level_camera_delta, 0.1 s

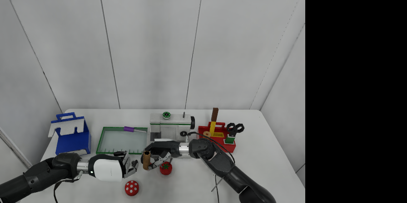R -30 680 380, -69 -6 -72, -72 13 68, 25, tips -59 129 173, -54 178 166, -41 122 106, -59 127 97, -85 124 93. L -88 655 383, 52 44 73, 85 -16 -51, 33, tips -5 125 186, -6 179 181, 5 124 115, 24 130 113, 45 130 116. Camera 828, -1 67 74, 100 1 0

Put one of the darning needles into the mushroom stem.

R532508500513500485475t500500500i500500500l500500500 L527516501483493502496t500500500i500500500
